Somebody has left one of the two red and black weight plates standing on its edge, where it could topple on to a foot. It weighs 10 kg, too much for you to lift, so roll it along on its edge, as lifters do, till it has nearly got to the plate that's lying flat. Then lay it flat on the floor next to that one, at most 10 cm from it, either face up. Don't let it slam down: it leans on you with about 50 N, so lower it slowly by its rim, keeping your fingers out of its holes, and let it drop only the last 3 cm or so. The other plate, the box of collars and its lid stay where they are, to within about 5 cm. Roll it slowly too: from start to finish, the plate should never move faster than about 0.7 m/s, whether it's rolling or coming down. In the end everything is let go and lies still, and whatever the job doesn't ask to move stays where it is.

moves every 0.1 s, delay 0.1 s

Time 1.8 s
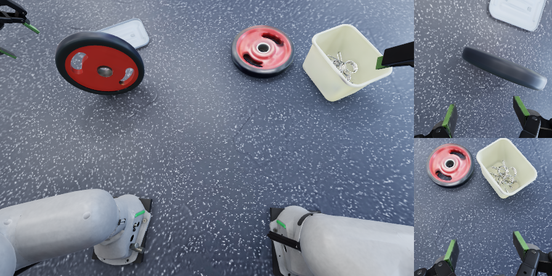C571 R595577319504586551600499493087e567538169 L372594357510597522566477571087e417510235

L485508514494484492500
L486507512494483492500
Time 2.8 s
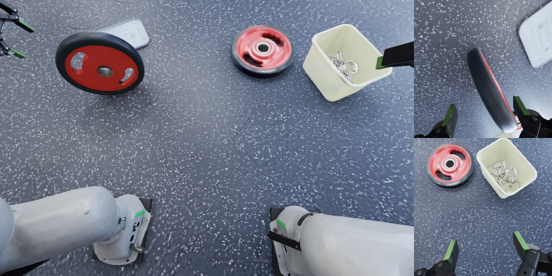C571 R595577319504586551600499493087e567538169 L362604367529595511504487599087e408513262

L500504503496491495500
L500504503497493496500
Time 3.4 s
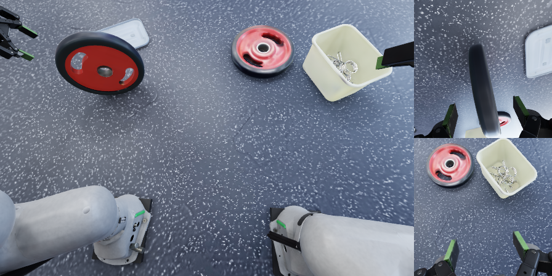C571 R595577319504586551600499493087e567538169 L362608368537592511480497598087e406515267

L503503502497493496500
L501503501498495497500
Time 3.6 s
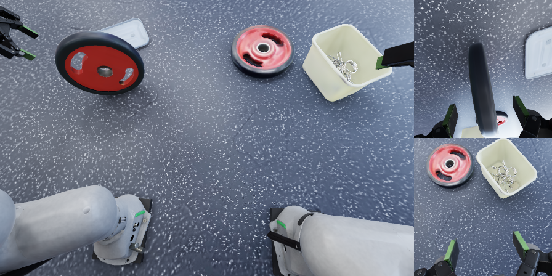C571 R595577319504586551600499493087e567538169 L362609369538592511476499597087e405516268

hold
hold
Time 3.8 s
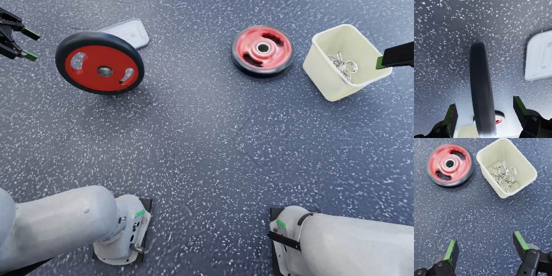C571 R595577319504586551600499493087e567538169 L362610369539591511473500596087e405516269

hold
hold
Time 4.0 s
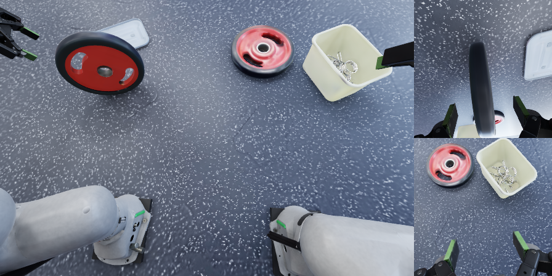C571 R595577319504586551600499493087e567538169 L362609369539591511473500596087e405516269

hold
L508513500
L515526500500501500500
L518535502
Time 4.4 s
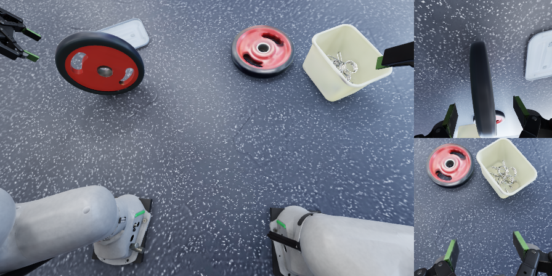C571 R595577319504586551600499493087e567538169 L364612369540591510474501596087e405516269

L515533504
L510525503500501501487
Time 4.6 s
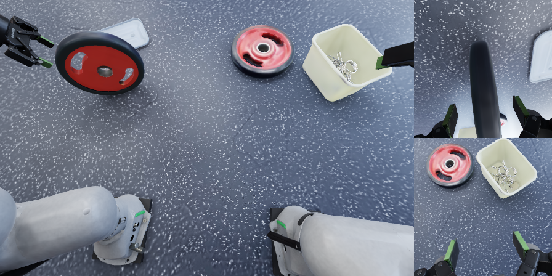C571 R595577319504586551600499493087e567538169 L368619369540591510474501597087e406516270

L508520503500501501487
L503509502501500500460
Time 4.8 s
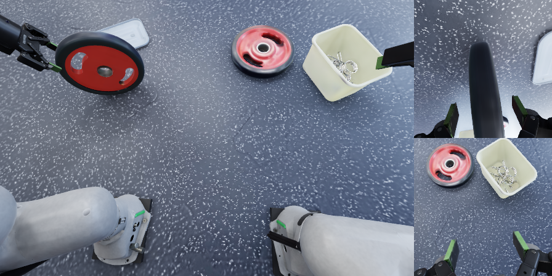C571 R595577319504586551600499493087e567538169 L370624369539591510475501597080e406517271

L500504501501500500460
L499501500500500500460
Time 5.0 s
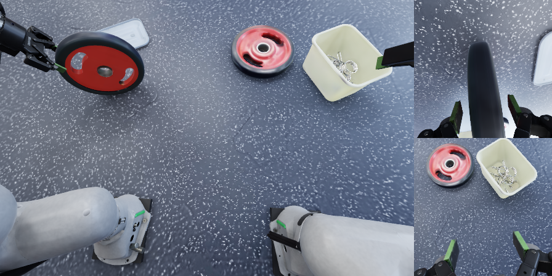C571 R595577319504586551600499493087e567538169 L371626370540591510475500597069e406517272

L500501501500500500460
L503499501500500501460
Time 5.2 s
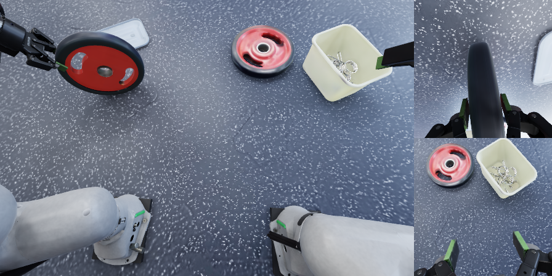C571 R595577319504586551600499493087e567538169 L371626370540591510475500597049e406517272

L505497501499500501460
L511495503499501502460
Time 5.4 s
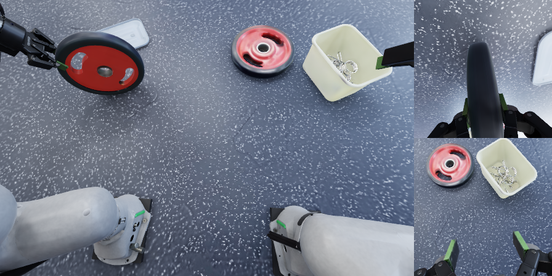C571 R595577319504586551600499493087e567538169 L371626370539592510474500597045e406517272

L516492504499501503460
L524489506499501503490
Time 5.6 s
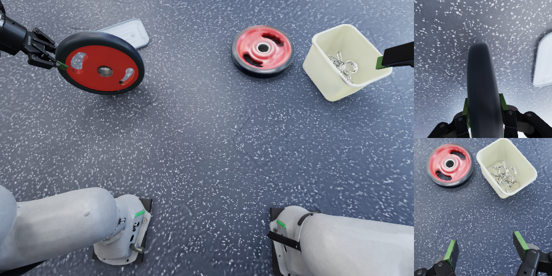C571 R595577319504586551600499493087e567538169 L371625370537592509475500597045e407516271

L528488508499501503490
L531489508499501504490
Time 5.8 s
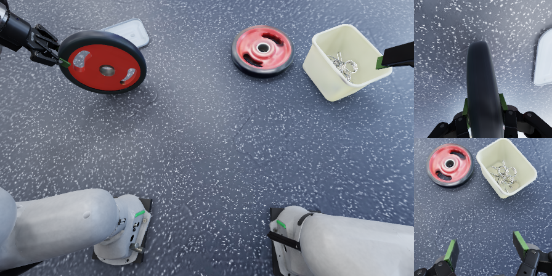C571 R595577319504586551600499493087e567538169 L376623371535593508475500597045e408516269

L529490508499501505490
L530491508499501506490
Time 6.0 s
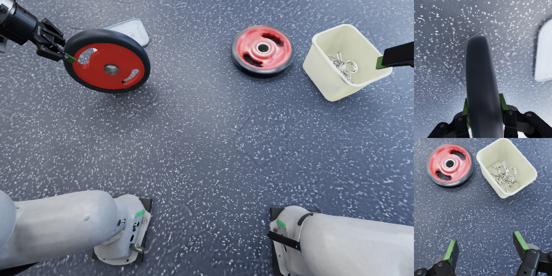C571 R595577319504586551600499493087e567538169 L383620373532594507476501597045e410515268

L529492507499501507490
L515495503499501506490
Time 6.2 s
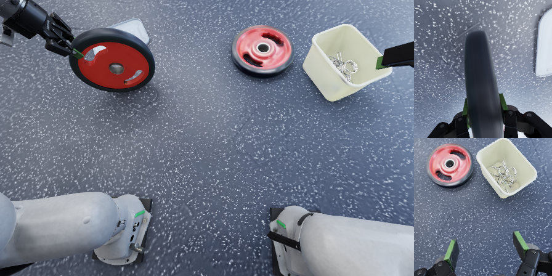C571 R595577319504586551600499493087e567538169 L390618375529596506476500597045e412514266

L520495504499501504490
L530493507499501505490
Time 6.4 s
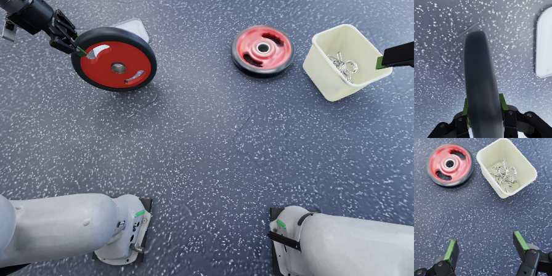C571 R595577319504586551600499493087e567538169 L392617376525597506477500597045e414513265

L530493507499501504490
L533494507499501503490
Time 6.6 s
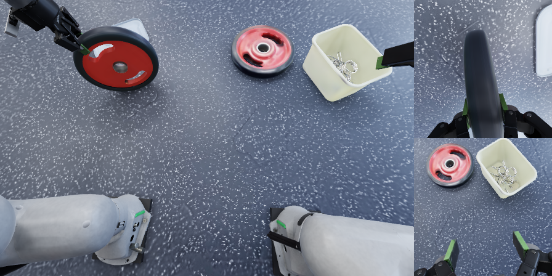C571 R595577319504586551600499493087e567538169 L398616378521598505477500597045e415513265

L526496504498501505490
L514498501498501505490
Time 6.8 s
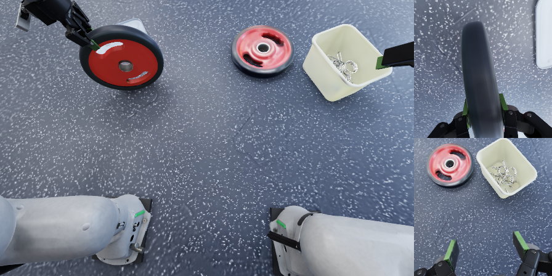C571 R595577319504586551600499493087e567538169 L405614380519598505478500597045e416513264

L520497502498501505490
L523496503498501505490
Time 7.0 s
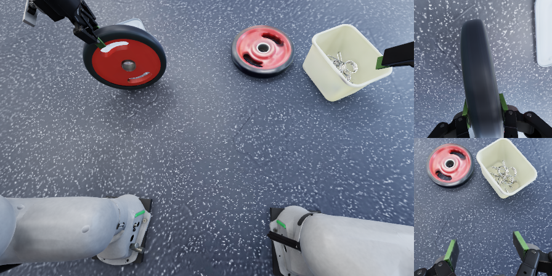C571 R595577319504586551600499493087e567538169 L409614381516599504478500598045e417513265

L525496503498501504490
L537495506499501502490
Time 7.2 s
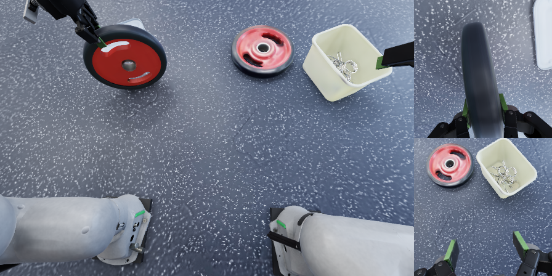C571 R595577319504586551600499493087e567538169 L411614381511599503478500598045e418513265

L535497505498501504490
L523499502498501504490
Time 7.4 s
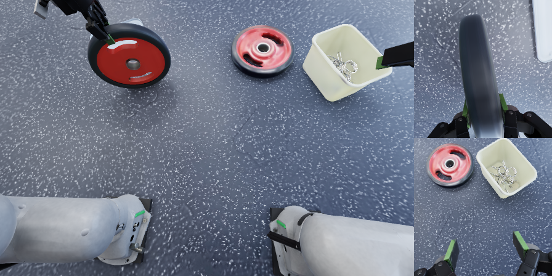C571 R595577319504586551600499493087e567538169 L419613383509600503479499598045e419513266

L525499503498501504490
L526500503498501505490
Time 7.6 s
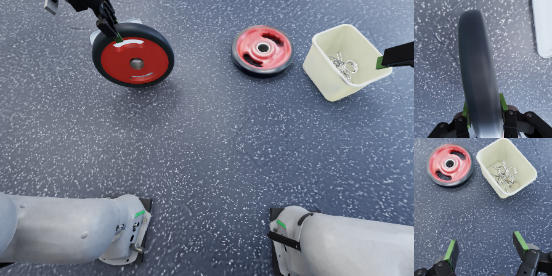C571 R595577319504586551600499493087e567538169 L425612384507600502480499598045e421514267

L519499501498500505490
L524499502498501504490
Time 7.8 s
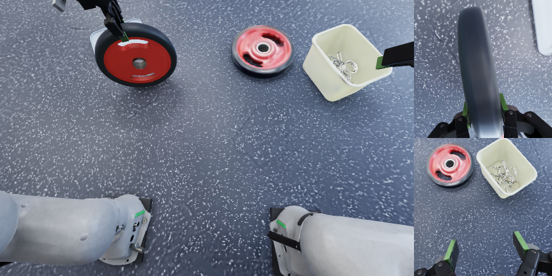C571 R595577319504586551600499493087e567538169 L430612385503600501480499598045e422514268

L526500503498501505490
L527500503498501504490
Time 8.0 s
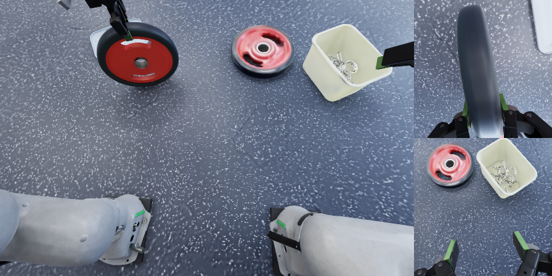C571 R595577319504586551600499493087e567538169 L432612386499600501481499598045e423515270

L537501505498501503490
L534503504498500504490
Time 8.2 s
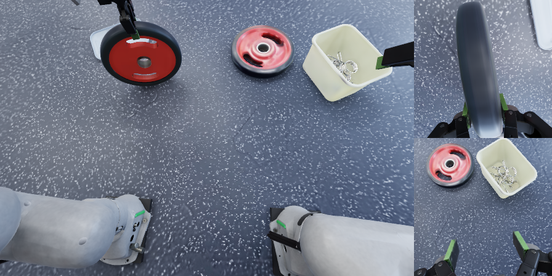C571 R595577319504586551600499493087e567538169 L439612387497600500482499598045e425516272

L521502501498500505490
L525503502498500504490
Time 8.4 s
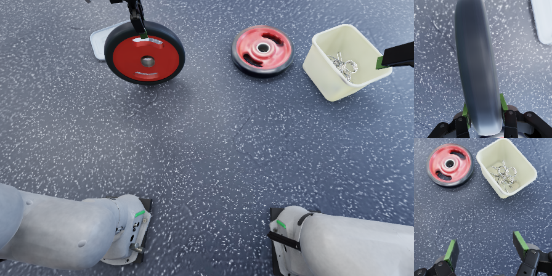C571 R595577319504586551600499493087e567538169 L445613388493600499482499598045e427517274

L525503502498500505490
L517501501498500505490
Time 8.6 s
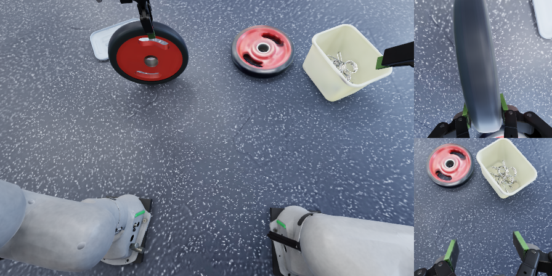C571 R595577319504586551600499493087e567538169 L451614389491600499482500598045e428518276

L524502502498500505490
L533505503499501505490
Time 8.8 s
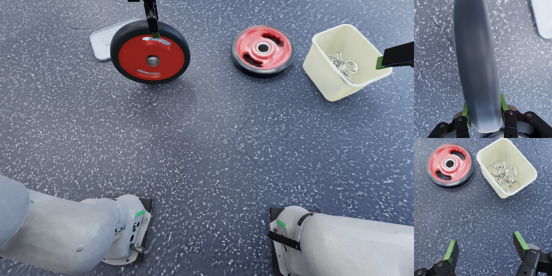C571 R595577319504586551600499493087e567538169 L453614390487599498483500598045e430520279

L532505503499501504490
L536507503499500502490
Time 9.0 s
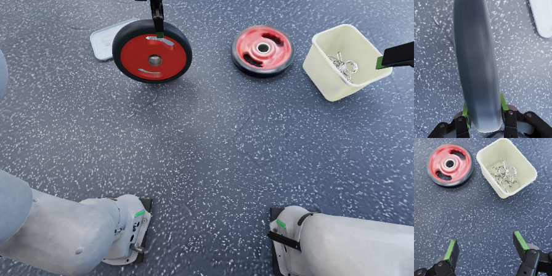C571 R595577319504586551600499493087e567538169 L459615390483598497484500599045e432521281

L529507502498500504490
L517503501498500505490
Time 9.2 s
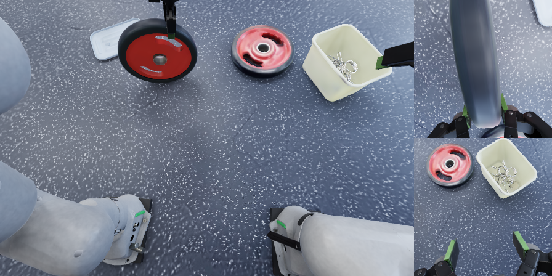C571 R595577319504586551600499493087e567538169 L466617391482598498484500599045e435524284

L523505501498500505490
L525506502498500506490
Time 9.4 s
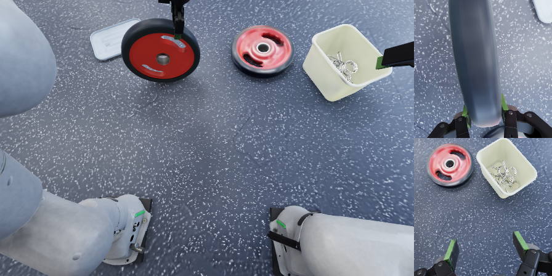C571 R595577319504586551600499493087e567538169 L471619392478598497485500599045e438526287

L520504501498499505490
L532508502500500503490
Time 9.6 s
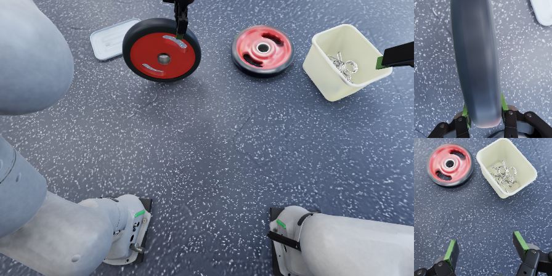C571 R595577319504586551600499493087e567538169 L473619393473596495485500599045e441529290

L534510501500500503490
L529509500499500504490
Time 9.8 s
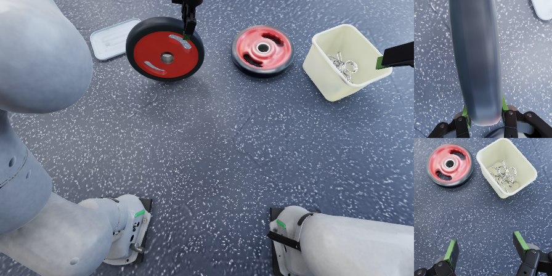C571 R595577319504586551600499493087e567538169 L478621394471596496485500599045e444532292

L525508501498500503490
L514504499
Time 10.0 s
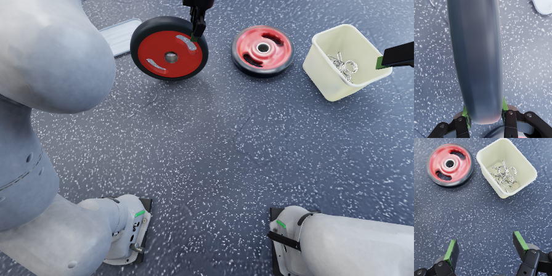C571 R595577319504586551600499493087e567538169 L485624394469595496486500599045e448536295

L506500498499499503490
L500497497499498503490
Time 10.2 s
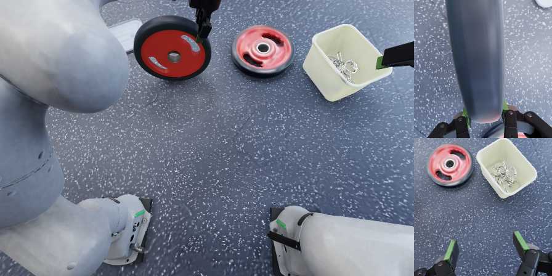C571 R595577319504586551600499493087e567538169 L488625395468595496487500599045e450539296

L498495497499498503490
L498495497499499502529
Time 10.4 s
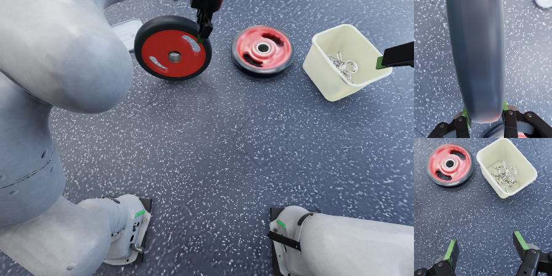C571 R595577319504586551600499493087e567538169 L489626395467594495487500599045e450539297

L497494496500499501529
L495488496500499498529
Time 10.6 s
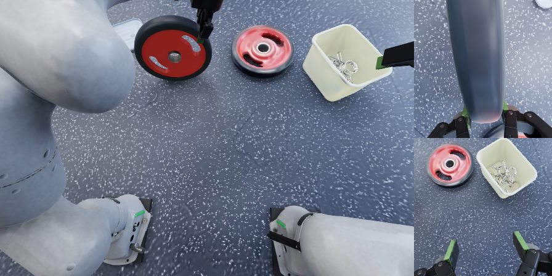C571 R595577319504586551600499493087e567538169 L488625394466594495486501599049e450540297

L494485499501500494521
L487481498502500488511
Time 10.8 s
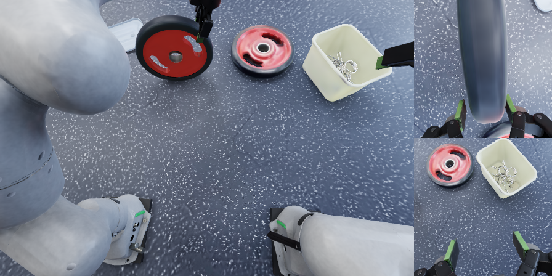C571 R595577319504586551600499493087e567538169 L488622394468595495486500599068e449537295

L482476497502500485500
L475476494503501483500
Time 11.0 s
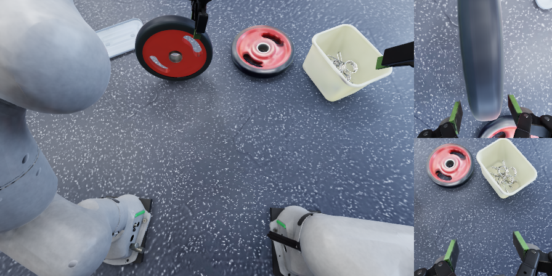C571 R595577319504586551600499493087e567538169 L485617394477597496485500599074e444532292

L473481494503501484500
L482494495502500489500
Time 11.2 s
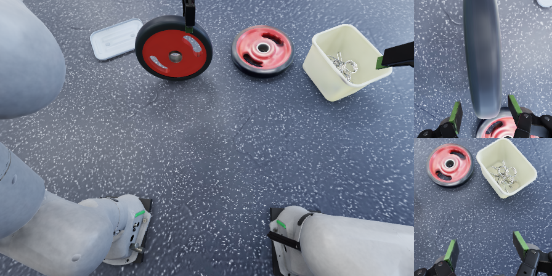C571 R595577319504586551600499493087e567538169 L479611393489599498485500599074e438526286

L492499497500500495500
L500502500500501497500
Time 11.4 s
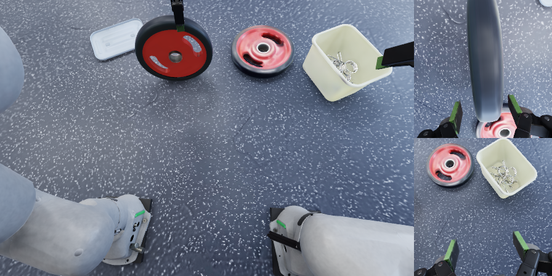C571 R595577319504586551600499493087e567538169 L475610392495600499485500599074e434522282

L496500501501501497500
L492498500501500496500
